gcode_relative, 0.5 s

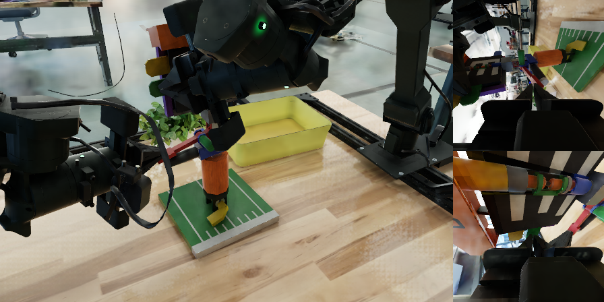R 26 50 273, 79 50 -36, -30 -20 -93, 0. L 33 74 170, 40 -89 -23, -1 24 -97, 0. Camera -391 168 452, 75 -37 -55, -45 -89 0

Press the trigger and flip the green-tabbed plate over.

T1 G91 G1 X-21.5 Y-0.4 Z-0.5 A0.0 B0.0 C0.2 S0.0
